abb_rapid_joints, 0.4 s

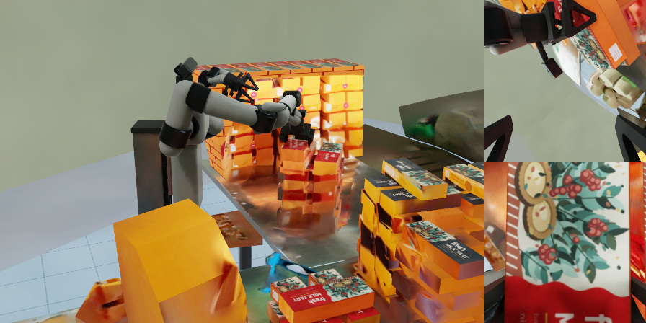R joints -71 -7 -62 -80 64 65 -5, 448 249 338, 12 47 -87, 97 -24 0, 87. L joints 45 45 116 -132 37 -58 -86, 263 332 522, 85 -23 -47, -22 66 -72, 89. Torso joints 684. Base. Camera 301 -1806 1009, -4 94 -34, 100 4 0
T_ROB_R: MoveAbsJ [-70.8,-7.3,-62.1,-79.8,63.7,64.6,-5.2], vmax, fine, tool0;
T_ROB_R: g_MoveTo 87.3;
T_ROB_L: MoveAbsJ [44.6,45.3,116.3,-131.8,36.6,-57.6,-85.5], vmax, fine, tool0;
T_ROB_L: g_MoveTo 89.4;
Set_torso [683.6];
Set_base [0.0,0.0,0.0];

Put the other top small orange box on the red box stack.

T_ROB_R: MoveAbsJ [-71.0,-7.3,-61.9,-79.8,63.8,65.0,-5.2], vmax, fine, tool0;
T_ROB_R: g_MoveTo 89.8;
T_ROB_L: g_MoveTo 89.2;
